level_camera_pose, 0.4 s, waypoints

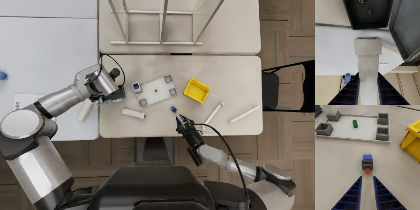R 176 800 -59, -38 62 69, 88 0 48, 26. L -372 705 84, -57 82 -11, 16 -2 -99, 34. Camera 849, 4 100 2, 100 -4 0
R544700235462562569588500548026 L407676271443582489516498401034

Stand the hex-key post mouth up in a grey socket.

R539691242456556570588512547058 L413663272451587492516501401000
